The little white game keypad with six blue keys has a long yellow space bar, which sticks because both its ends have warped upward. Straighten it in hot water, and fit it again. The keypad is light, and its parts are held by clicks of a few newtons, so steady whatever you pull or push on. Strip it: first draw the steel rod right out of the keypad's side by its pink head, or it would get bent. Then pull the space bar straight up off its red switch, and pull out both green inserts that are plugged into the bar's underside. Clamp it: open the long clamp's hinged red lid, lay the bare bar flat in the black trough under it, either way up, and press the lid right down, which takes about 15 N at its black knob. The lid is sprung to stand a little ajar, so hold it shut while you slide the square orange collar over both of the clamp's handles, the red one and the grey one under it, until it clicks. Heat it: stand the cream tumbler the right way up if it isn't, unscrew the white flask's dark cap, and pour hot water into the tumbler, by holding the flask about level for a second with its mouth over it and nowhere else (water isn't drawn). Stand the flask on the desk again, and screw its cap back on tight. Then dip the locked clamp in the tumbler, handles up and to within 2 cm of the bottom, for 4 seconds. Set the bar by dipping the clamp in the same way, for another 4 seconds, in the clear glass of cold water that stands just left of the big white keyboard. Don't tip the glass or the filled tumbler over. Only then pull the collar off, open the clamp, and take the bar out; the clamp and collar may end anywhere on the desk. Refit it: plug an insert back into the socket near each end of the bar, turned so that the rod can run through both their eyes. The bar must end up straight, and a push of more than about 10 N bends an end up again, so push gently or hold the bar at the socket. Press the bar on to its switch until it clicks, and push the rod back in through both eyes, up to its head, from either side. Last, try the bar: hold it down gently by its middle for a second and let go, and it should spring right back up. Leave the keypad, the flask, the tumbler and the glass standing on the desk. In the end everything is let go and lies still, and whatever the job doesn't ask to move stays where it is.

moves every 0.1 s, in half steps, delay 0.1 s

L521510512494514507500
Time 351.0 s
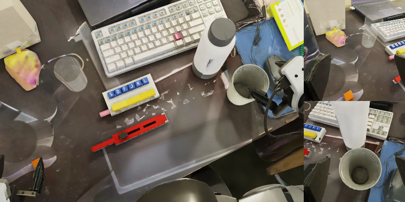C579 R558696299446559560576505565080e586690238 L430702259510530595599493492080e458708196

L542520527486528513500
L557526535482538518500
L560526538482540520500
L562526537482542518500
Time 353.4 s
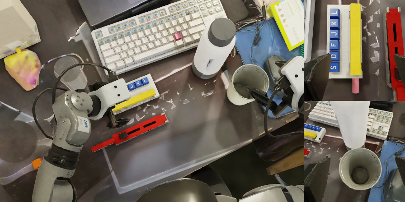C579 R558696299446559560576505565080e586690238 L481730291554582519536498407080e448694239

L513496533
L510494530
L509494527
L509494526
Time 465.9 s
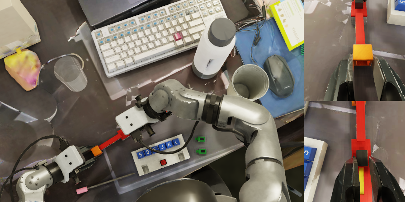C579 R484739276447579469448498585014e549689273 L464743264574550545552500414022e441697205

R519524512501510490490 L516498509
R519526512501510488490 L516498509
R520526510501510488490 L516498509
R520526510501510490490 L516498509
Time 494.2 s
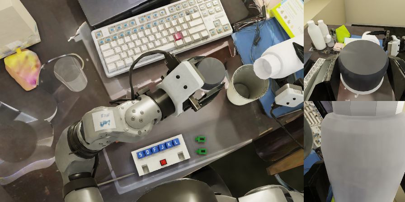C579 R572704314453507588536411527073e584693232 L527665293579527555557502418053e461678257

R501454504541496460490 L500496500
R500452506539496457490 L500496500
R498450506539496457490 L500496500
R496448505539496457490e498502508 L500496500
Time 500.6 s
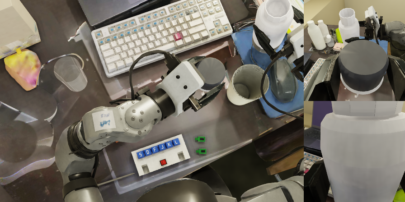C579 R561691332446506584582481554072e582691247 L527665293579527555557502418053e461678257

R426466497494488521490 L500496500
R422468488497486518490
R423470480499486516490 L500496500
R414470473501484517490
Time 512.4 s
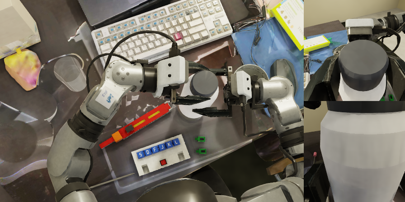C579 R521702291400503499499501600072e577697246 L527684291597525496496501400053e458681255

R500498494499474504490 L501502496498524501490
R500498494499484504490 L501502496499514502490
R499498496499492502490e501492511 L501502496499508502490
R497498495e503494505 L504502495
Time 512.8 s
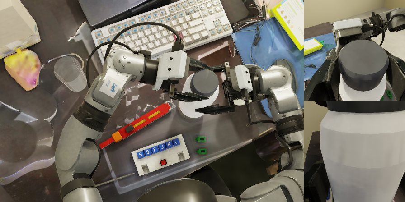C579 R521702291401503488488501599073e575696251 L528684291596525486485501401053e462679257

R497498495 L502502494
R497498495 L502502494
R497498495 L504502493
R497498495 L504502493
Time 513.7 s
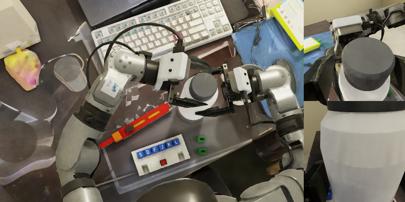C579 R521702289401503484484501599072e576695252 L527685290595527484483500401071e462679257

R501498504 L502492499
R501500504 L504492499
R499500504 L504492499
R499500504 L475484499501492498500
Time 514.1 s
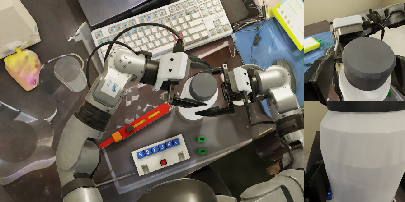C579 R521702289401503484484501599072e576695252 L527686291595527484483500401072e462679257

R501498504 L446476499501484498500
R501498504 L426464497499480496500
R501498504 L451464496500486494500
R499500504 L450468494502486492468
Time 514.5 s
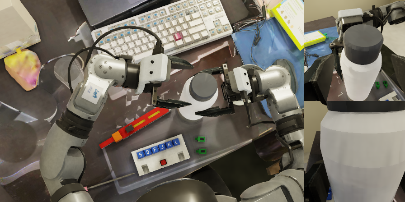C579 R521702289401503484484501599072e576695252 L517684291596528492492500400072e454679253

R499498504e509486507 L440472493502482492468
R499500504e510484507 L423472494502476492481
R501500504 L448472493502484492500
R500500506 L449480488505482491500
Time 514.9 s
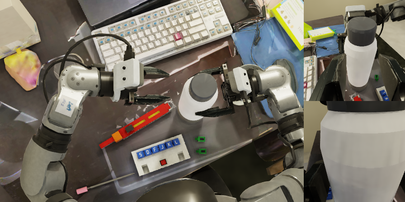C579 R521702289401503483483501599072e577694252 L506682290596527504504500400041e446680246

R500500506 L442490483505478489500
R500500506 L424496480507472490500e460526428
R500500506 L452484486509482490500e478520452
R500478508e515478504 L449482488511482491500
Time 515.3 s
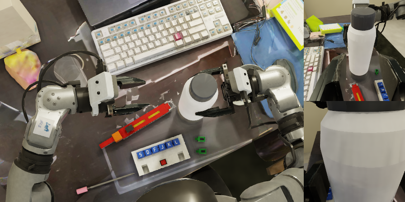C579 R521702289401503483483501599072e578693252 L495684287596523516517499401040e439682236

R500458508499506502490e524466505 L435492487510476493500
R499438510501506504490 L420500483509472490500
R495438511505506510490 L448486487512482489500
R494442527511514513490 L447484489513480489500
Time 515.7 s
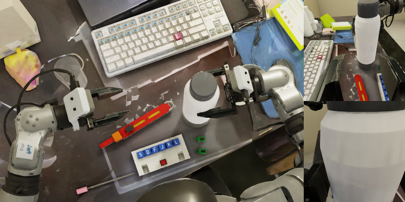C579 R521700288402507484484508598072e581689252 L484687284593520530531500405040e435685225

R498454543511526512490 L437490486511476491500
R501458554512532510490 L420496483511470491500
R500458544514524510490 L445484490513480491500
R500460544514524510490 L442484492513480491500
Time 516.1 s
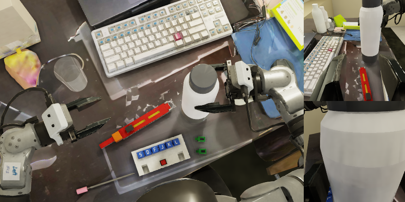C579 R521699293400507495496508600072e582688251 L474689281589515543543501410040e434685215

R501462546514526510490 L431490486510476493500
R502462552514532510490 L416500482509470490500
R502460542514524510490 L439488489510478493500e507510469
R502458542514524510490 L438488491512478493500e510514474
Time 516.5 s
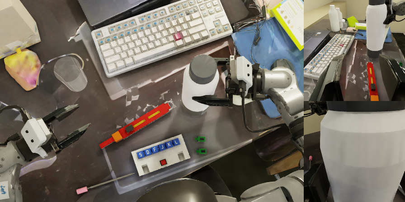C579 R521699298401508509509508599072e583688251 L463691278582510556556502417040e435686207

R504458545516526511490 L429496486510476495500
R504456551516532509490 L414508481506470493500
R503456540516524509490 L437498488507478496500
R505454541516524509490 L435498487508478494500
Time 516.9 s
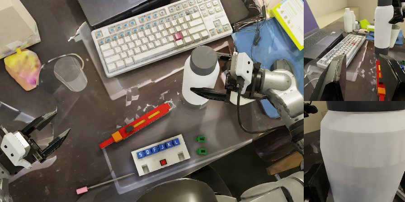C579 R522699303403509522523508597072e583688250 L452693275574505567567502426040e436688202

R510456545516526509490 L428500483509476492500
R512454551516532509490 L414506479507470490500
R507454540516524509490 L436500484506476493500
R510452538518524509490 L434500483506476493500
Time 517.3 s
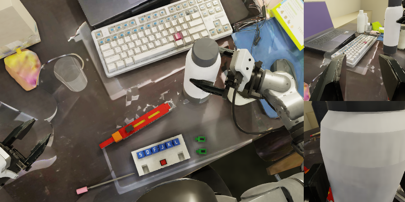C579 R523700308407510535536508593072e583688249 L441695273565501576576501435040e438690200

R513452541518526509490 L429504480507474491500
R517452549519532507490 L413508477507470490500
R514450539519524507490 L435504481506478493500
R518450545519528507490 L463498489505486497500
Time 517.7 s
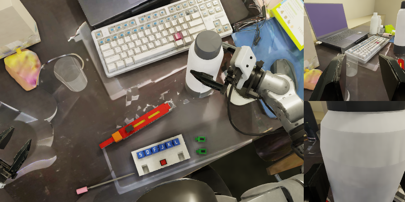C579 R525700312413511548549507587072e583689248 L429697270553497585585500447040e439691199

R526450553519538507490 L487494494502494499500
R534448562519546507490 L493492496
R536446562519548506490 L494492498
R529456552521538506490 L494490498
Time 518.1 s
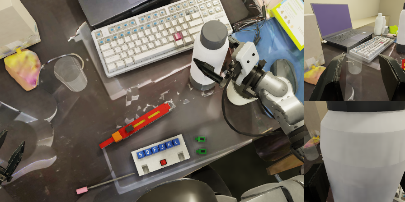C579 R529701319425512564565506575072e583690247 L427698269551496586586500449040e439691200

R521466542521528506490e483524501 L494492498
R513464529519516507490 L494492498
R512468524517510505490 L494492498
R511476520516508503490 L494492498
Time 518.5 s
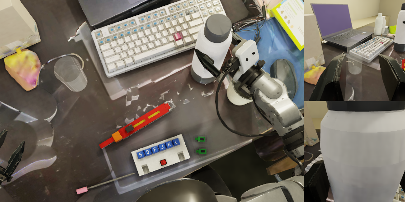C579 R531702322433510573574506567072e581693246 L427697269551496586586500449040e439691200

R510482517515508504490 L494492498
R508482515513506504490 L494492498
R507486512510504503490 L494492498
R507492512508504500490 L494492498
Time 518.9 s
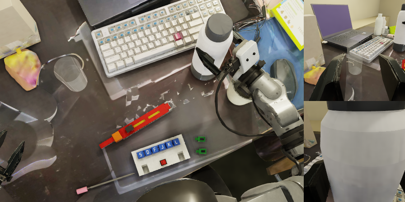C579 R531702323434506575575504566072e580694246 L427697269551495586586500449040e439691200

R507496512508506502490 L496496499
R507502510508506502490
R507504510504506501490
R508502509
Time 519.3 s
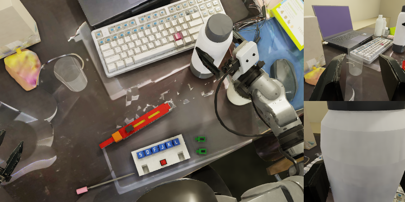C579 R531702324434503575575503566072e579695246 L427697269550495586586500450040e439691199

R508502509
R508500509
R508500509
R508502509
R508502509
R508502509
R508502509
R508500509
R508500509
R505500504
R500502500
R500502500501504498514
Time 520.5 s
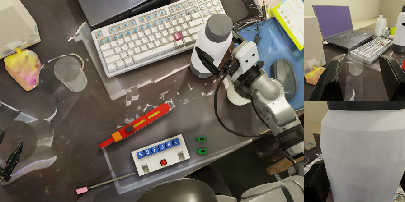C579 R531702324434503575575502566072e579695246 L426696269550495586587500450040e439691199

R502500501500502500508
R505498504502502501506
R506482508508504502500
R507482510508506502500
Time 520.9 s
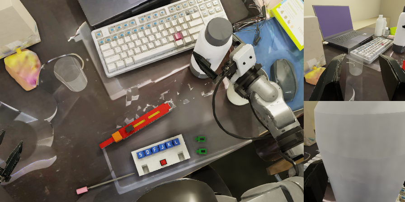C579 R531705323434506575575503566079e579695245 L426696269550495586587500450040e439691199

R507482510508506502500
R527474485508504502500
R549468460508504502500
R562456445510504503500
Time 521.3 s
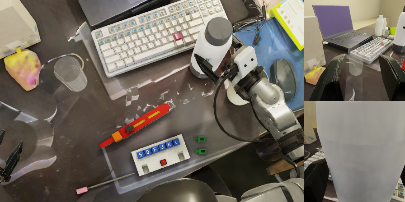C579 R533706320434509575575503566079e580695243 L426696269550495586587500450040e439691199

R561440447512504508500
R519450447507488496460
R481460449503472484460
R445474453497460474470
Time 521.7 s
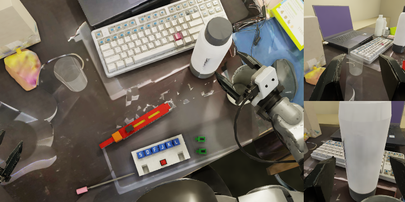C579 R540704308431512572572501569056e587687233 L426696269550495586587500450040e439691199

R434490454490458470490
R428498454488458469500
R424502453486458469500e502468552
R425508451485458466500
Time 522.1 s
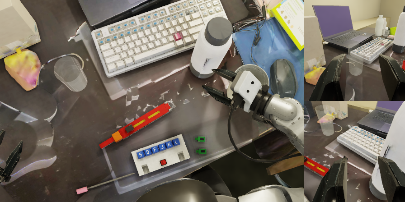C579 R528703299418532548550495587037e590678239 L426696269550495586587500450040e439691199

R426512452483458464500
R428520452484458460500
R429530450484460460500
R429542450488462455500
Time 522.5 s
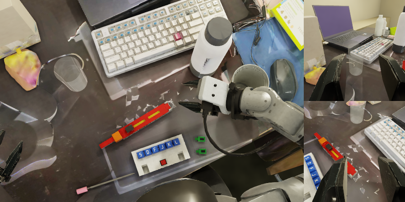C579 R513704290418553521521494598037e586675253 L426696269550495586587500450040e439691199

R429550450491464452500
R431556457497466447500
R433560464503468447500
R435560473509470446500
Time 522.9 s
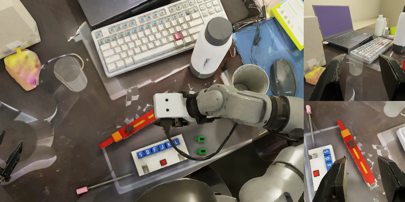C579 R498711280432574497492496600037e570676271 L426696269550495586587500450040e439691199

R435558481514470446500
R431554486517472447500
R428552490519472449500
R424550490518472453500
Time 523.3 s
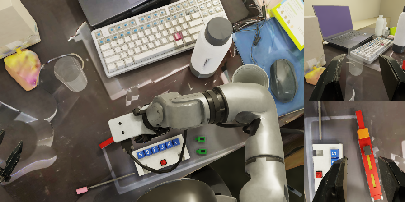C579 R486721272462592489467497594037e542674279 L426696269550495586587500450040e439691199

R421550492518470453500
R435542502515480469500
R454534516513492485500
R471524523509500498500
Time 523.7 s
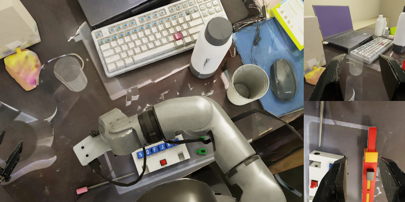C579 R475730267490599491450503587037e518669273 L426696269550495586587500450040e439691199

R469520514507498504500
R475508514507498506500
R480498513506500508500
R483490514506500508500
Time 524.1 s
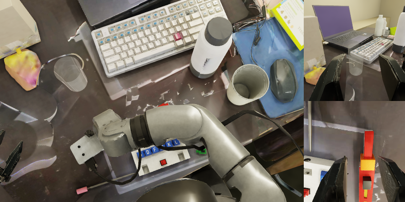C579 R473735267492599492450503587037e515671270 L426696269550495586587500450040e439691199

R482490511506500508500
R483490510504500507500
R483490510504500507500
R481490509505500506500
R481488509506500508500
R481488509506498508500
